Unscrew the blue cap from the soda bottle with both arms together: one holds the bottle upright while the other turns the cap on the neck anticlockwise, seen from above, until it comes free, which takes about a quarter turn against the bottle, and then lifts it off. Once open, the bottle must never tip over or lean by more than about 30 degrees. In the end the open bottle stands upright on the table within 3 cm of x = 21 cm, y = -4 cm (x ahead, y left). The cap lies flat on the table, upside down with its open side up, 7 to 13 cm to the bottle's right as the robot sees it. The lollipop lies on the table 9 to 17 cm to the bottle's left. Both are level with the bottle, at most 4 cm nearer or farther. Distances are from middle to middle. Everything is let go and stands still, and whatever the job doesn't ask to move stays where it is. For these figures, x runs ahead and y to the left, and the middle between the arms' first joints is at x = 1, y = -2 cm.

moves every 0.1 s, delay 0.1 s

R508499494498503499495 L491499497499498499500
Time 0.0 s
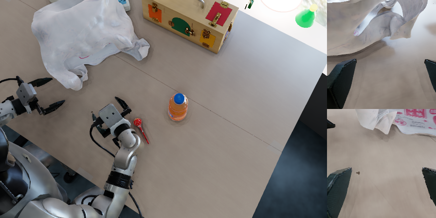C572 R451729327442534574577492563083e459713248 L409729339580527553554506416082e352710277

R517498489496505499495 L483497494499496498500
R537494476492512497486 L467493490498493496500
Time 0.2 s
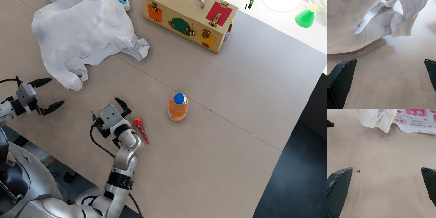C572 R452730325444536574578493563080e460712247 L407730338579528554555505417082e351709276

R552491467489517497489 L457489488499491494500
R560489460487520497483 L460487489500491494500
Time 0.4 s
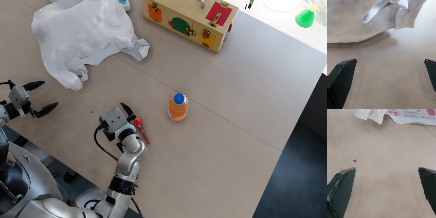C572 R458729321450541576582494557071e461711243 L401730336577528557559502419082e350706271

R561487461487520498488 L469489493500493495500
R549489469490516499489 L483493497500496497500
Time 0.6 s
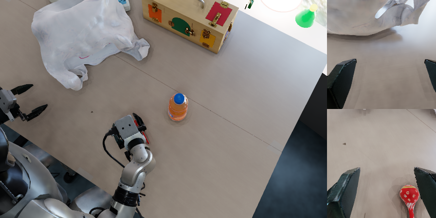C572 R469728314460549578588497547060e464709238 L394728334575526561564500423082e349702266

R537492477493513499495 L492496499
R520495488497507500500 L497498500
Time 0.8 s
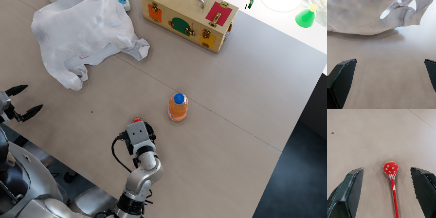C572 R478726308469555578593499538053e466706234 L392727333574525563565498424082e349700265

R511497494498504500500 L497500500
R505498498 L498499500
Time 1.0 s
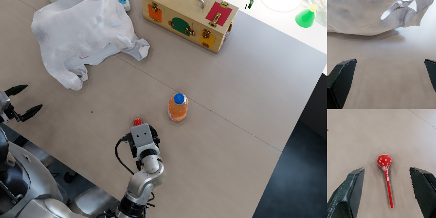C572 R479726307470556578593499536053e467706233 L392727333574525563565498424082e349700265

R505498498 L498500500
R505497499
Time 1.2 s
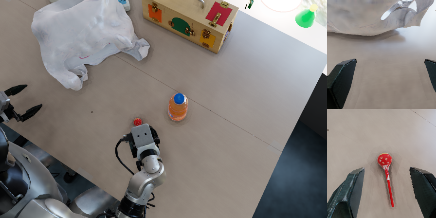C572 R480726306470556577594500535053e467706233 L392727333574525563565498424082e349700265

R505497499
R503497500
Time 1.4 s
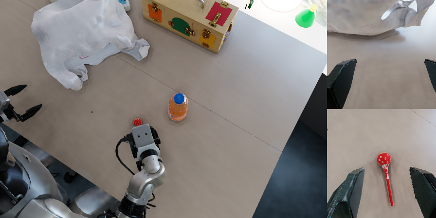C572 R480726306471556578594500535053e467706233 L391727333574525563565498424082e349700264

R502498500
hold
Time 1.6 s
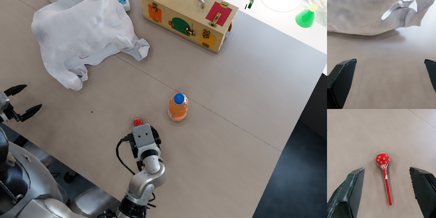C572 R480726306471556578594500535053e467706233 L391727333574525563565498424082e349700264

hold
hold
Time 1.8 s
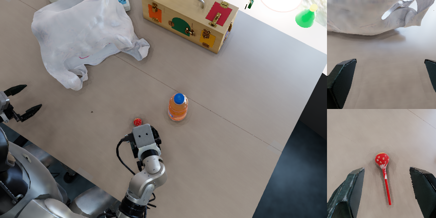C572 R481726306472556578594500534053e467706233 L391727333574525563565498424082e349700264

hold
R499504503
R497507506
R494516513
R490523518
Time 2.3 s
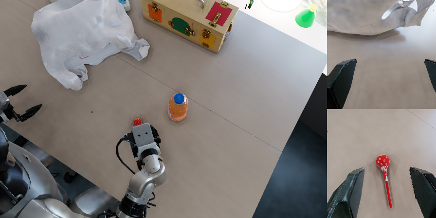C572 R480726307471555578594500535053e467706234 L391727333574525563566498424082e349700264

R490527521
R489528521
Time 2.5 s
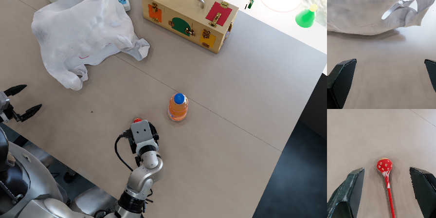C572 R478730311470555578594501535053e466708237 L391727333574525563566498424082e349700264

R491525517
R492522514
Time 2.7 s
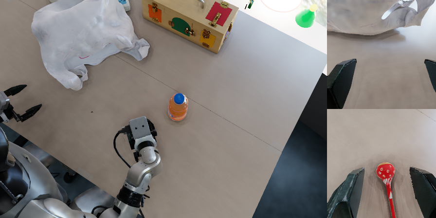C572 R477734315471555578594501535053e465709240 L391727333574525563566498424082e349700264

R495516509
R495511507
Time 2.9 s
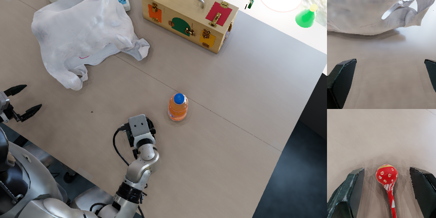C572 R476737317471555578594501535053e464710241 L391727333574525563566498424082e349700264

R496507504500499499460
R496504503500499500460
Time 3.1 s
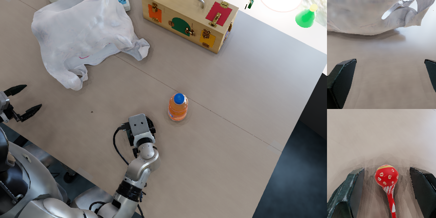C572 R476738317471556578594500534046e464710242 L391727333574525563566498424082e349700264

R496502502500499500460
R496502502500499500474
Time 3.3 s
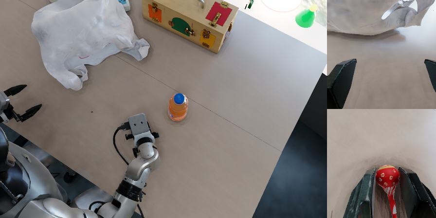C572 R476739318472556578594500534026e464710243 L391727333574525563566498424082e349700264

R496502501500499500474
R496502501500499500474
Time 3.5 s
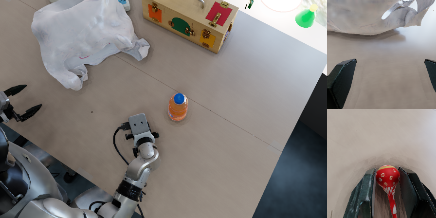C572 R476739318471556578594500534026e463710243 L391727333574525563566498424082e349700264

R497502501
R498502500
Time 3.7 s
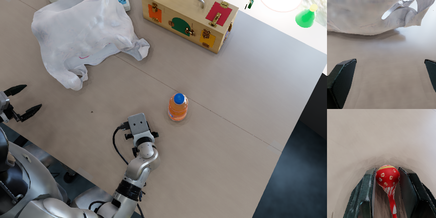C572 R476739318471555578594500535026e463710243 L391727333574525563566498424082e349700264

R499502500
hold
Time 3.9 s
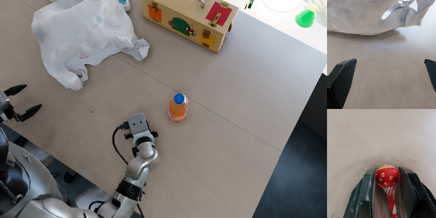C572 R475739318471555578594499535026e463710243 L391727333574525563566498424082e349700264

R499502500
R499502499
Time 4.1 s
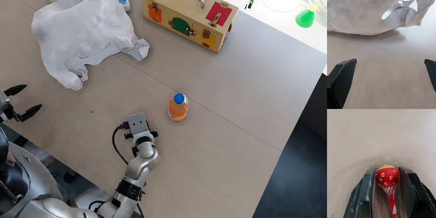C572 R475739318471555578594499535026e463710243 L391727333574525563566498424082e349700264

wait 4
R500496499
R500490499
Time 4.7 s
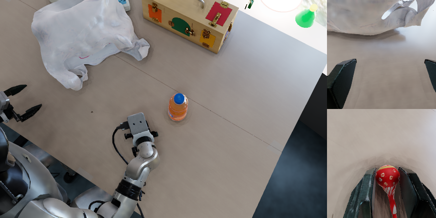C572 R475739318471555578594499535026e463710243 L391727333574525563566498424082e349700264

R491481501499499500490
R484473503501498499490
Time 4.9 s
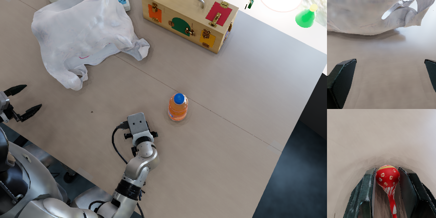C572 R475738318471557577594501534026e463710243 L391727333574525563566498424082e349700264

R465474507502495499490
R451480509502493499490
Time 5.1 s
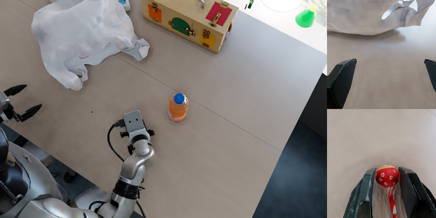C572 R471734318470557576593501536026e463710243 L391727333574525563566498424082e349700264

R436488512502491499490
R430493512502491499490
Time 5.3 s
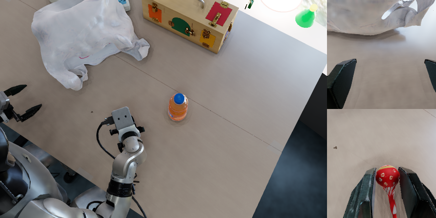C572 R462732320466556575591502540026e461711244 L391727333574525563566498424082e349700264

R428496512501491498490
R428496511501491498490
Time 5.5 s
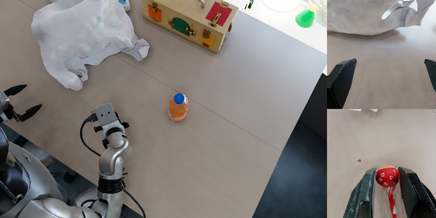C572 R449731322462556574589502545026e458713246 L391727333574525563566498424082e349700264

R428498511501490498490
R430498511502490498490
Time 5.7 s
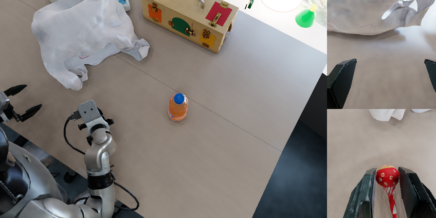C572 R433731325457556571586502551026e452715251 L391727333574525563566498424082e349700264

R442505509502492498490
R454513507501493498490
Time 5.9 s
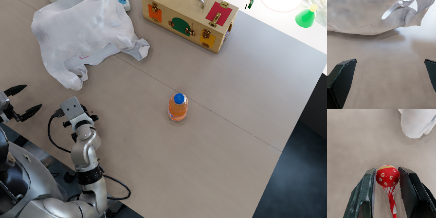C572 R425731326454556569584502554026e449716253 L391727333574525563566498424082e349700264

R473518505501496498490
R484519504502497499490
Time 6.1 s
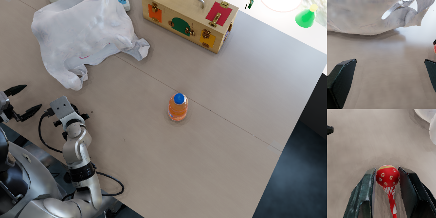C572 R418734327453557567582501557026e445717255 L391727333574525563566498424082e349700264

R493513502
R495506502503499500490
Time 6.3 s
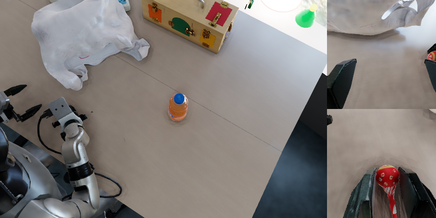C572 R416738328453558567582501557026e444717254 L391727333574525563566498424082e349700264

R497501501502499500524
R498501500501499500524
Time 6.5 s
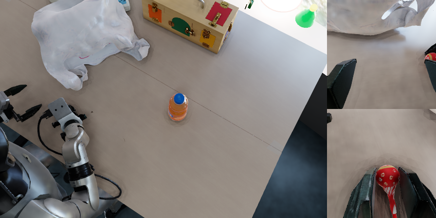C572 R416739328452556568582500558028e444717254 L391727333574525563566498424082e349700264

R498501499500499500521
R498497501
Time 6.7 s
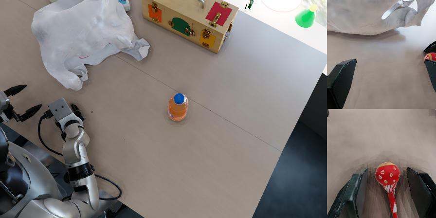C572 R416740328453557567582500558047e444717254 L391727333574525563566498424082e349700264

R497497501
R498497501
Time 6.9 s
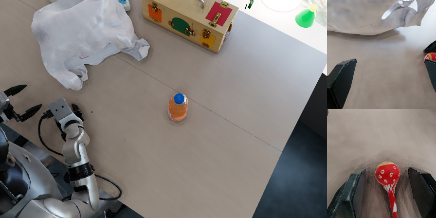C572 R416740328453557567582500558049e444717254 L391727333574525563566498424082e349700264

R498497501
R499492499
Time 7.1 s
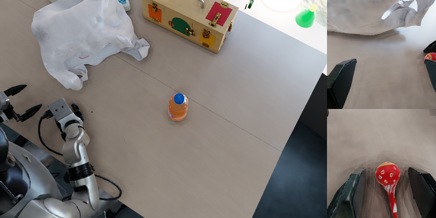C572 R416740328452557567581500558049e444717254 L391727333574525563566498424082e349700264

R501489497
R507479492501501500500
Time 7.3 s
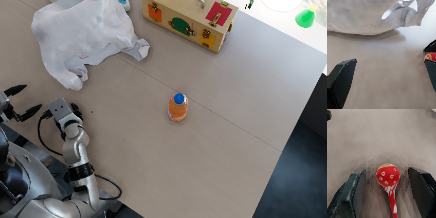C572 R416739328452556567581500558049e444717254 L391727333574525563566498424082e349700264

R512473489501502500500
R527470487502508501500
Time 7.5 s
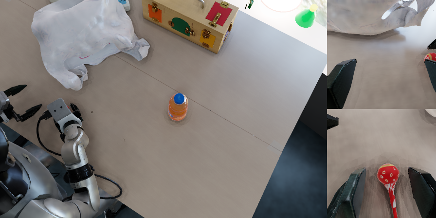C572 R417734326453556568582499557049e445717253 L391727333574525563566498424082e349700264

R540473486504513502500
R559480484506521503509
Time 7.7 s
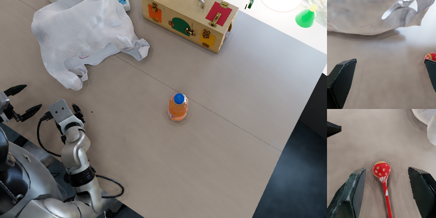C572 R423730323457555572586498552049e447717250 L391727333574525563566498424082e349700264

R571485484509527504509
R579487485511530503511
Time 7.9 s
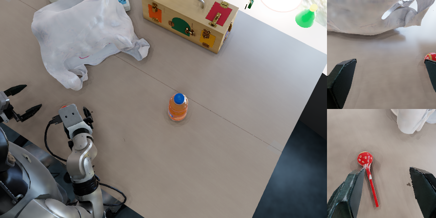C572 R432728321465552577591499542055e447718245 L391727333574525563566498424082e349700264

R583485487513531502507
R585485486513531500510
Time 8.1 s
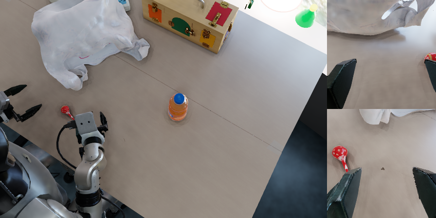C572 R444727317478547585597499526062e445718239 L391727333574525563566498424082e349700264

R585487484512532499506
R585490482511532499509
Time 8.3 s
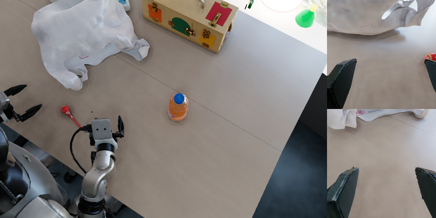C572 R462724314498539592600498503069e443718235 L391727333574525563566498424082e349700264

R585491481511532498506
R581493481510530498509
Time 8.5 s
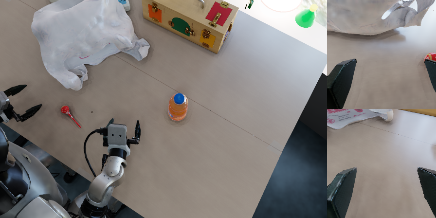C572 R472723312511534593599497489073e442718234 L391727333574525563566498424082e349700264

R575494482509528497506
R557495486507521497505
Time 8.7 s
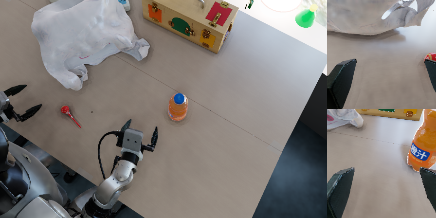C572 R486722309528528592596498471078e442718236 L391727333574525563566498424082e349700264

R541497489505515498500
R521498493503508499500
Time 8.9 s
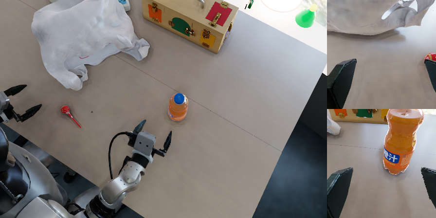C572 R496721306541524588591497458081e443719238 L391727333574525563566498424082e349700264

R510498497501504500500
R503499499
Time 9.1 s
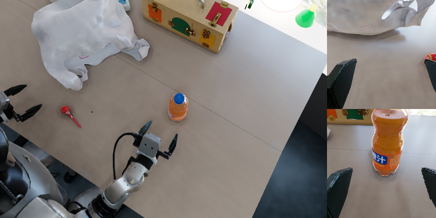C572 R498721305544523587590497456081e443719238 L391727333574525563566498424082e349700264

hold
R501498500
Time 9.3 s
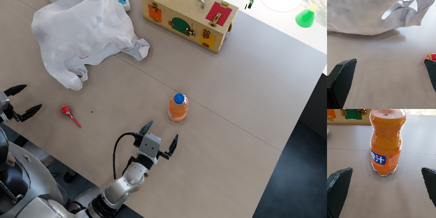C572 R498721305544523587589498455081e443719238 L391727333574525563566498424082e349700264

hold
hold
